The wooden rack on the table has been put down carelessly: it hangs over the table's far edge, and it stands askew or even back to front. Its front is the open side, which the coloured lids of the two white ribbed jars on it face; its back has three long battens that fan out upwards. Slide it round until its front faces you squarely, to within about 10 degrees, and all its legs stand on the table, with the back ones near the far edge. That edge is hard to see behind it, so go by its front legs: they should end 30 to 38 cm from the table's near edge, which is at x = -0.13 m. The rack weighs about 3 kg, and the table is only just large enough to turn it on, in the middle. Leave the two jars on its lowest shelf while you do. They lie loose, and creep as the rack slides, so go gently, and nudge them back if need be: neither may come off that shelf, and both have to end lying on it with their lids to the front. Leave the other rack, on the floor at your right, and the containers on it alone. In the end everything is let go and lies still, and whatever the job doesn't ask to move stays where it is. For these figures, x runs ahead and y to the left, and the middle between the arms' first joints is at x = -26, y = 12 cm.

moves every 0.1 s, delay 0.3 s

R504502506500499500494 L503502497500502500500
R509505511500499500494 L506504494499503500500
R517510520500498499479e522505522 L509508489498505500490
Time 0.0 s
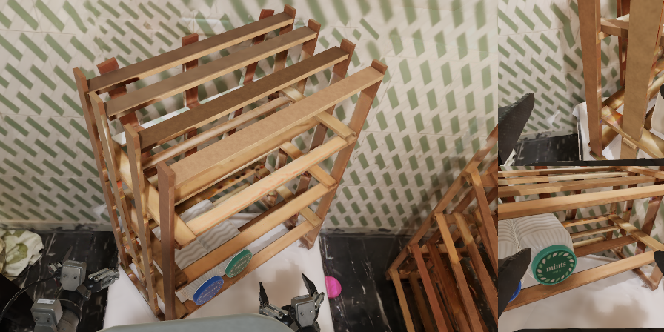C547 R539713363476523594597498525101e581694204 L433717379505526596600500495101e430710214

R520513525499497500482e526506528 L513509486498507500490e475489487
R521512526500497499488 L512509486499507501493e473488487
R522512526500498499478 L514510486498508501489
R523513527499498500481 L517511485498508500491
R524513529500497500487 L516510485498508501494
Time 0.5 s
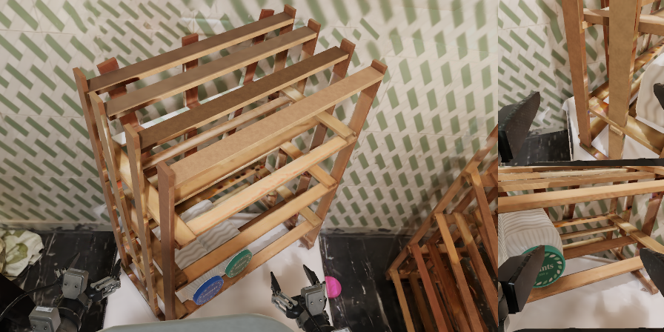C547 R546717371472523593596499529080e588696212 L437720373513528595599501486091e424707211

R517509519 L511507490498505501500
R518511519499499499486 L511506491499505500491
R518511524499497500486 L515508488499507500491
R524512530500497499490 L516512485498508501493
R517509519 L510509490498505501500
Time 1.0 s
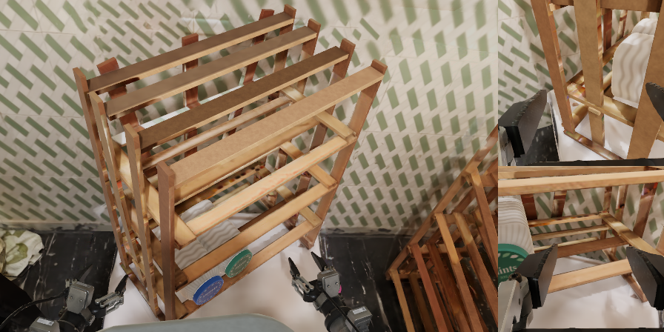C547 R555722382467524591594499534058e594699224 L444724367524531592597500474080e418703207

R517510519499499500500 L511508491498505500492
R518512524499498500500 L515510488498507500492
R524513530500498499500 L517512486498508501494
R515510519 L511509490499505501500
R516510519499499500500 L511509491499505501500
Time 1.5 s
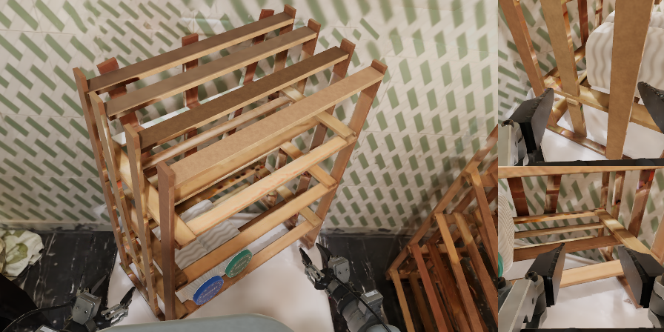C547 R564727394463524590592499538049e598701236 L451729361534534588593500463067e414700204

R516512524499497501500 L515511488498507501500
R523512530499497500500 L517512486497508501500
R517510520 L511508491498505501500
R516510520500499500500 L511509491499505501500
R515512524500498500500 L516511488498507501500
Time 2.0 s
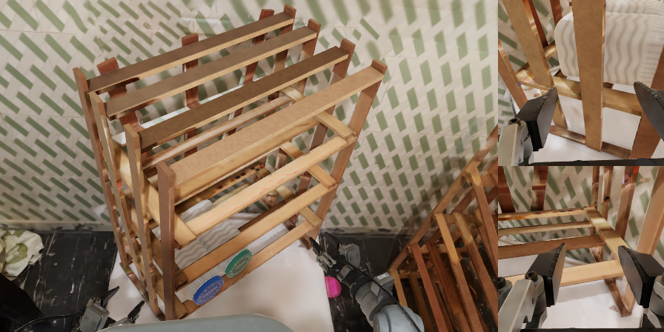C547 R572732405458525587590500543049e601701250 L458733356544537582588500453066e410698204

R522513530499498500500 L518513487498508501500
R515509521 L512509492499505501500
R514509518 L510508494499504501500
R510509517499499499500 L511507493499505501500
R511508518 L511507493499505501500
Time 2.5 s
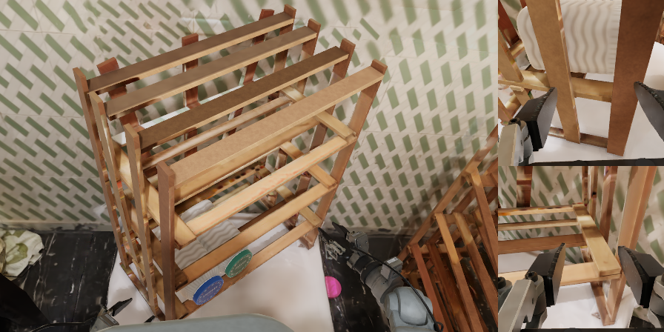C547 R580736416455524586589500546049e602700264 L464738351551539577583501444066e407696204

R511506516500499500500 L509506495499504501500
R509506512 L507504496499503500500
R508506509 L505503497
R506504507499499500500 L504504497500502500500
R504504506 L505504497
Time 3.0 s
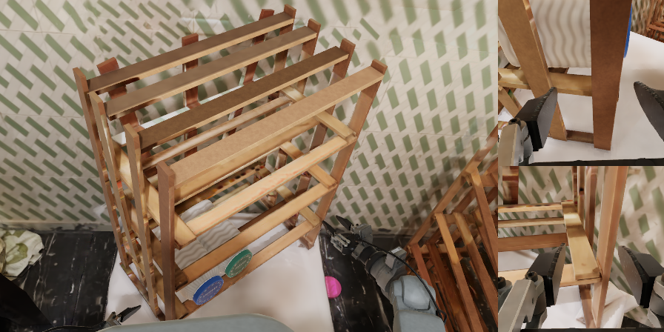C547 R584739423453525585588500548049e601698275 L469740348556541572579500439066e406696205

R505503507 L504504498499502501500
R505504506 L504502498
R504503507 L504502498500502501500
R502503504 L503501498
R500502501
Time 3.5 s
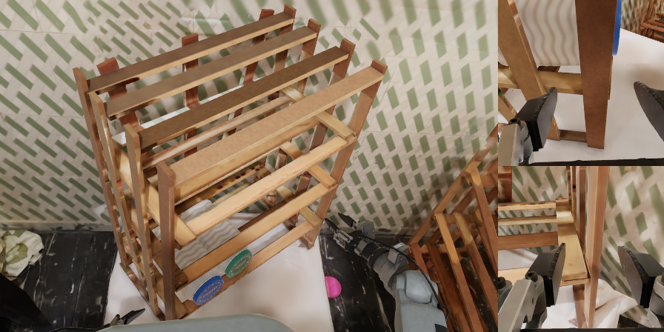C547 R586740427453525584587500549049e600697280 L471742347557542571578500437066e406696206

R500502499
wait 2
R493502510 L508501510
R486502520500499499500 L515501519
R482499527 L519500524
R485498527 L519500524
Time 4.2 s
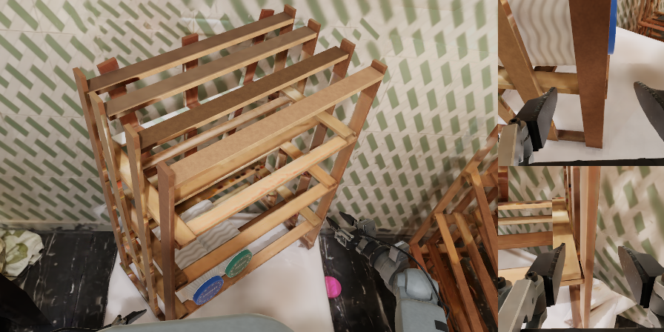C547 R587742429453526584587500549049e599696285 L473742347558542570577501436066e406697208

R489500520 L515500519
R492500515 L511499514
R497501507499501500460 L505501507500500500460
R499499503500500500460 L502501503500500500460
R500499500500500500463 L500501501499500500460
